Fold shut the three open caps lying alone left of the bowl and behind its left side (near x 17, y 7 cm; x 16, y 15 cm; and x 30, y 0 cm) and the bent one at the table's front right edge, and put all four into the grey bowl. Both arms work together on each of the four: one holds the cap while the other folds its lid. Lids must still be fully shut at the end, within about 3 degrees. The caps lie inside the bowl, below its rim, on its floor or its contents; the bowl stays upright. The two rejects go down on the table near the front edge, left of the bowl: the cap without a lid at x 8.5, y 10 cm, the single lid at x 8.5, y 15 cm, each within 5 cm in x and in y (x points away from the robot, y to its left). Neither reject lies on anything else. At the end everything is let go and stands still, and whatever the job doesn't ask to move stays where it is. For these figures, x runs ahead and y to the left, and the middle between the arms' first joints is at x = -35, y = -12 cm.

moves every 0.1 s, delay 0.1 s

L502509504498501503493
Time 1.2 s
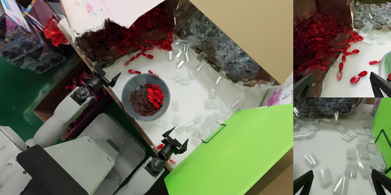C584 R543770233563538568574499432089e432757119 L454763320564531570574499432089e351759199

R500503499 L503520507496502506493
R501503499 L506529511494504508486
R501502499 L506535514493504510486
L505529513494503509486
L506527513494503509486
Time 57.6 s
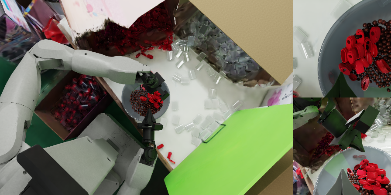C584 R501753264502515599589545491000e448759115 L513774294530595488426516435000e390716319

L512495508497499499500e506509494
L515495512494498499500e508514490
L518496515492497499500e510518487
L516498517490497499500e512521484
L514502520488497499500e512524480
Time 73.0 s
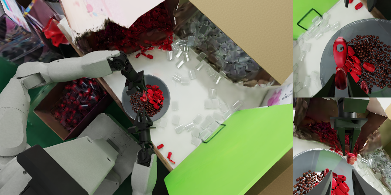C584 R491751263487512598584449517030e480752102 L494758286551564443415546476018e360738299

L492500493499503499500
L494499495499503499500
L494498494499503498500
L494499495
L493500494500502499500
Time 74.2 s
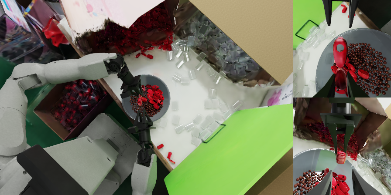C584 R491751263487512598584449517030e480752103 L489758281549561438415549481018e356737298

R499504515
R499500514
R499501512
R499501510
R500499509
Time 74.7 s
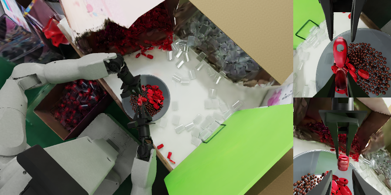C584 R490753269486513598584449518030e479755108 L489757281549561438415549481018e356737298

R499500509
R498501509
R499500507
R500500506
R499501507
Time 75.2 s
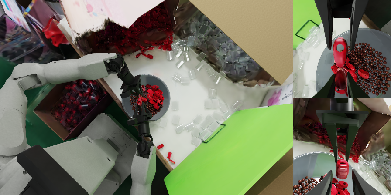C584 R490753272487512598584449518030e479756111 L489757281549561438415549481018e356737298

R499501507
R499500505
R500499502
R500500501500499500493
R500500501500499500493
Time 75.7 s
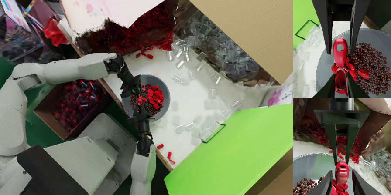C584 R489753274486512598584449518029e479757113 L489757281549561438415549481018e356737298

R500500501500500500488
R500500500500500500492
R499500500
hold
hold
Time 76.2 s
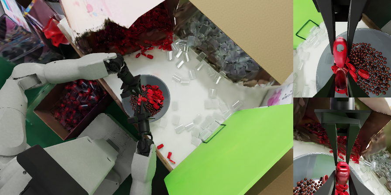C584 R489753274486513598584449518019e479757113 L489757281550561438415549481018e356737298

hold
R500500500500500500490
hold
hold
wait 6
L500500500499501500514
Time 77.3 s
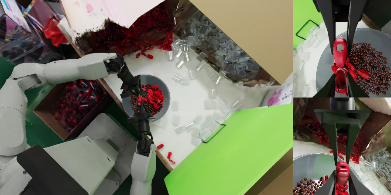C584 R489753274486513598584449518019e479757113 L489757281550561438415549480018e356737298

L500500500499501500513
L500499500500500500509
hold
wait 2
L497496504
L493492508
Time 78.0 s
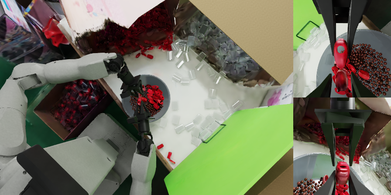C584 R489753274486513598584449519019e479757113 L489757281550561438415549481030e356737298

L490489513
L489487514
R503500505499503507490 L495495511499494496493
R507500511498507513490 L502502509498488491493
R509499515497509516490 L502511505497486490486
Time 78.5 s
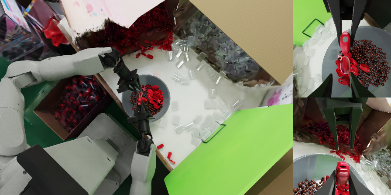C584 R490754275488513598587454517019e478758115 L488751288557558441419554475025e351735299

R507498515497508517490 L499517500497487492487
R509498515497508516490 L501513502497487491489
R510499515497509516490 L502509505497486490493
R509499515497509516490 L503510505497486491495
R508498515497509516490 L502511502497486491500
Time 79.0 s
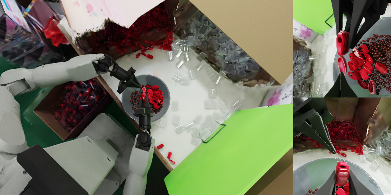C584 R495754281498518598598482506019e467763124 L490756293579543457440565454000e342738290

R504498509499505510490 L501508498498492495500
R504498508499504508490 L500508498497493496500
R505500508498505509490 L503504503498491494500
R508501509498506510490 L504502506499491493500
R502497507500503506490 L501507497498496497500
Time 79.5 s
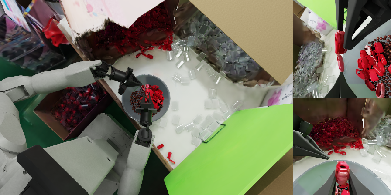C584 R498754286504522597600501496019e459765133 L491757295590531471458571443000e337742281

R501499505499502505490 L501506497498496497500e499508485
R504501505498503507490 L502503501499494496500
R506500507498505508490 L502504502498493495500
R504498508499505508490 L502506501498493496500
R501498506500503505490 L501505501499495497500
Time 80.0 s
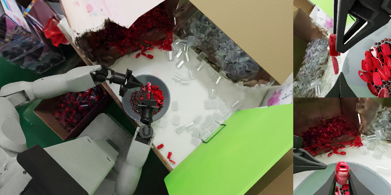C584 R500754289507525597599512489019e454766139 L492759295595524479468572438000e337745275

R500500503 L500503500
hold
R502501499
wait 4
L510504499
L520507498
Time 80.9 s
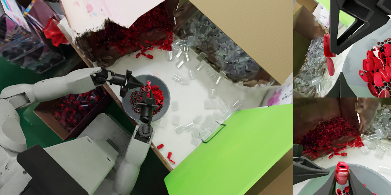C584 R500753290508525597598515488018e451766142 L493761296596522482471572437000e337747272

L527505499
L528499501
L520492512
L513489521
L509483520
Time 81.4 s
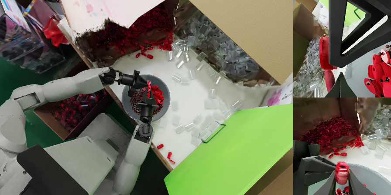C584 R500753290508525597598515488018e451766142 L503762297596522482472572436000e347751272

L508476519
L507472507
L506469497
L503475484
L500482477
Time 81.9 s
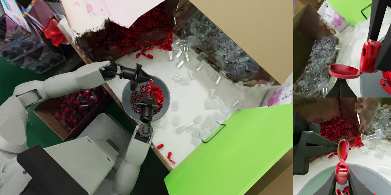C584 R500753290508525596598515488018e451766142 L506752301596522483472572436000e350751276

L497493477
L495503478
L495510482
L495512486
L496509489
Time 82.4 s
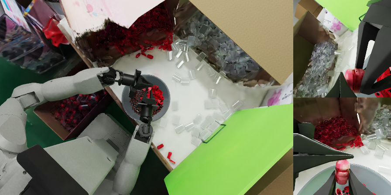C584 R500754290508525596598515488018e451766142 L505750293596521483473572437000e348751274

L497508489
L498506490
L498505491
R501498501 L501497496
R500498501 L503491501e507501502
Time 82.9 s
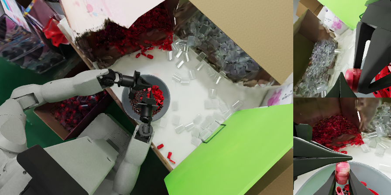C584 R500755290508526596598516488018e451766142 L504751293597521485474573436000e347751273

L498486505e502499504
L492483508
L489486506
L487493504
L489499500
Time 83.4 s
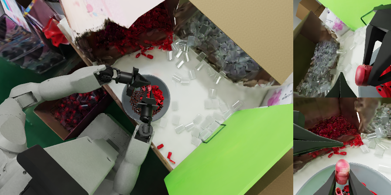C584 R500755290508526596598515487018e452766142 L502745296596521483473572437000e346750274

L490500498
L492498499
L492496500
L492497500
L493498499
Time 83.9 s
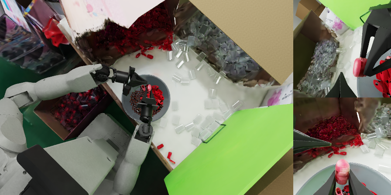C584 R500755290508526596598515487018e452766142 L497745296596522483472572436000e342748275

L496499499
L498499499
L499499499
L500499499
L500499498
L500498498
L500499499
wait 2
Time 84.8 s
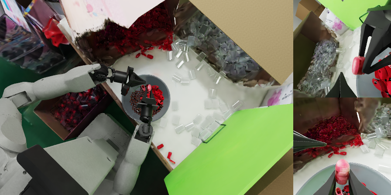C584 R500755290508526596598515487018e453766141 L496745296596522483472572436000e340747274

hold
R500510494501496495490 L496506509497495501537
R499519488503492490490 L492513517494491501537
R499528482500490486490 L488522524492487502529
R499536480496491485490 L486528525490486503509
R497524487497494490490 L490521517493490502500
R494522491494495491490 L491520517493489501500
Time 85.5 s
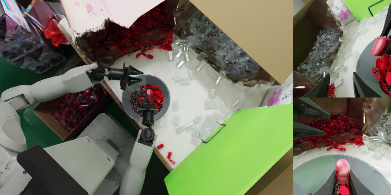C584 R500762285501523597600497500018e462765131 L492751305597523496482564426036e337748270

R491524491490495489490 L489522522491486501500
R492518494493496493490 L492516517493490500500
R496516495490498494490 L491522514492490502500
R495517497486500494490 L490523519490486502500
R488518501482498495490 L489525523489483501500
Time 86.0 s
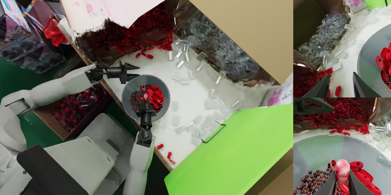C584 R496774281499539592599485507018e469763127 L487759315596525512496554416036e336751263

R488515503482498497490 L489528521488484501500
R493513506483499500490 L490527519488484501500
R494514508484499503490 L491525519488483501500e515515471
R495516509486497507490 L492523517488484501500e519515471
R496518511487495511490 L493523515488484501500
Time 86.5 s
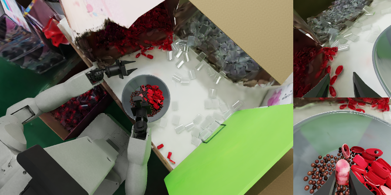C584 R489782282495565576598489516018e475764135 L482770326589531533521538410036e341757251

R498521513491495510490e507503526 L494522514488484501500
R501524516495497507490e501503523 L495520514489484501500
R498521516499499504490 L496519513489484501500
R493521512 L497518512488484502500
R495515509 L498516511488484502500
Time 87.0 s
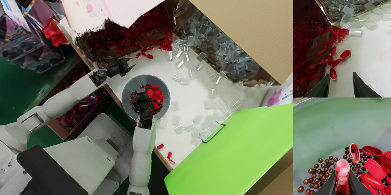C584 R488793288482572567597504522018e478766145 L479781333576542549545521413036e351762240

R497510507 L500512511489484501500
R499504504 L502511510489484501500
R501501503 L502512508488484501500
R501500502500500500514 L504510506488484501500
R501500502500500500513e493501503 L504508506489484501500
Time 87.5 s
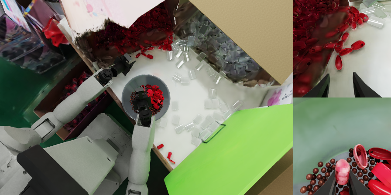C584 R486797289481572567597505523019e477766147 L477788339559555559567507427036e367766231

R501500501500500500510e492501503 L507508504492489500500
L508507503495495499500
R498501499 L505507503497497500500
L500507505498497501500
L502506505498497501500
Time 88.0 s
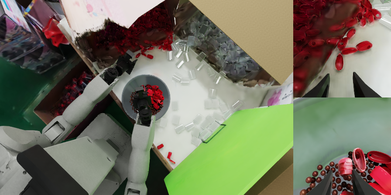C584 R486796291481571567597505523030e475766148 L478791342550561561577501436036e380767227

L504507503497497501500
L503505502498497500500e502500506
Re493501501 L502501501e498500506
Re493501501
L499501502
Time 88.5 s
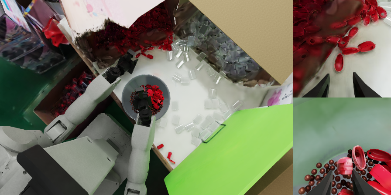C584 R487796290481572567597504523030e475766148 L480793342547564561580499439036e382767228

R498500501
hold
hold
hold
hold
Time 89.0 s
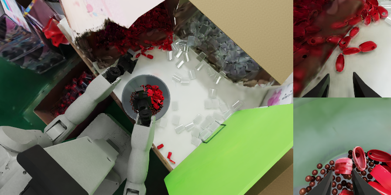C584 R486796290481572567597504523030e474766148 L479794342547564561580499439036e382767229

hold
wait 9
R502490495 L503507506499500501500
R504481489 L507514512498500502500
R506473483502502498507 L509515514
R508469479504504496507 L509512512499500501500
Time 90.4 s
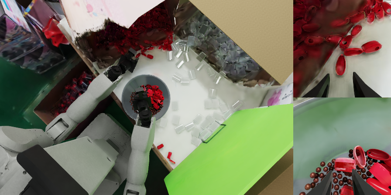C584 R487792288481571567597504523031e473766146 L481798345546566560580500440036e384767231

R503482484503503498500e486500483 L505507506
R501483482505506496500e473500480 L503507504e497499511
R503478480509510494500 L503507503e495500511
R497481482508507496500 L502506503
R496483481507506497500 L501505504
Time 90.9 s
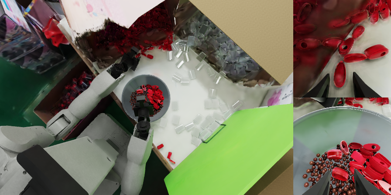C584 R491780279496565576599494511036e464766136 L483802348545566560580500440036e385767236

R505478479509509495500 L503505503
R505479481508508495500e464493480 L504505502
R498483478507507497500e460491479 L503502499
R499481479508508497500 L502501498
R502479478508508496500 L502501497
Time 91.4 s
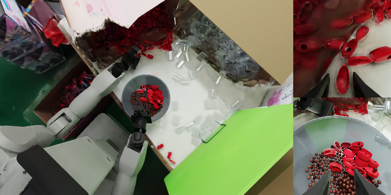C584 R493771270511554584599485496036e450763126 L483803350545566560580500440036e386767237

R499489487504504498500e489493484 L502501498499501500495e496500504
R501492489503503499500 L502501498499501500495e495500505
R503494494503502499500e505497490 L500500499500501500492e496500504
R503494492503503498500 L499500500500500500492
R501492491503502498500 L499500500500500500492
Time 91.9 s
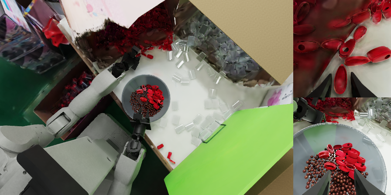C584 R495766264520546586598482487036e443759118 L484803350546566560579500439027e385767238

R500491490503502498500 L500500500500500500492
R500492492503502499500 L500500499500500500495
R502494493502503499500
R501496496e501498494 Le496500504
R500495496501501499500 Le495500505
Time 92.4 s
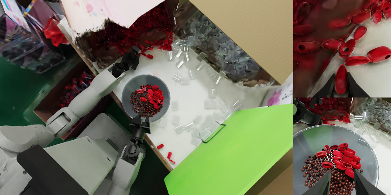C584 R495763260524542587597481483036e441757114 L484803350546566560580500439018e385767238

R501494495502501499500
R501493494502502499500
R500496495
R500498498 L500500500500500500495
R501498500 L500501500500500500495
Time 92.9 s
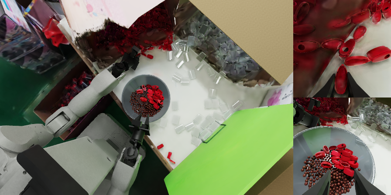C584 R495761258526540588596480480036e440756111 L484803350546566559579500439018e384767239

R501498500 L500500500500500500495
R501498500 L500500500500500500506
hold
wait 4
R502501499501501500500e499499499
R508504494501506503500e498498498
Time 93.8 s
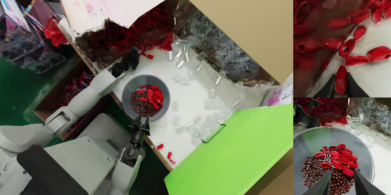C584 R496760258527540588596480480036e440756111 L484803350546566559579500439018e383767239

R517508487500511507500e496497497
R522515479498516510500e493496495
R526522472496520512500e491495495
R525528466494522515500e490495494
R523533458492523516500e489494494
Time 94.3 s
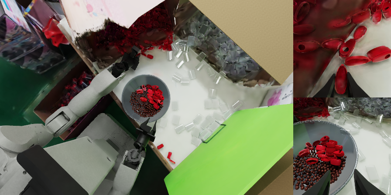C584 R507766249543546578589494455036e438754109 L484803350546566559579500439018e383767239

R519536453490523516500e488493493
R512538450488522516500e487493493
R506537450487519516500e488493494
R501533451487516514500e488493494
R497529455488513512500e490493494
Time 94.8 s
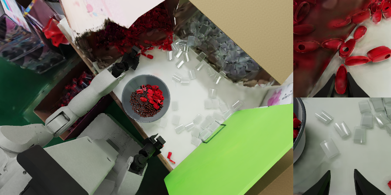C584 R516783225551572547565503424036e433751106 L484803350546566559579500439018e383767239

R493524463490510511500e491494495
R493517472492507508500e493496496
R496510483495504505500e496498498
R497505494498501502500e498499500
R498502498
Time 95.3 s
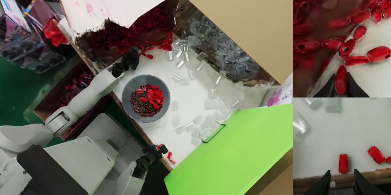C584 R514792210546584529553500415036e430749104 L484803350546566559579500439018e383767239

hold
R498501500
hold
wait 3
R503509501 L498489497
R507517503 L496478495
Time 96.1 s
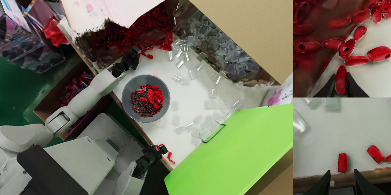C584 R514792210546584529553500415036e430749104 L484803349546566559579500439018e383767239

R507520502 L487473490500504499500
R508515503 L477477485499507500500
R506509502 L473488488499506501500
R505506502 L470494488500505502500
R504505502 L469494483499505501500e456495498
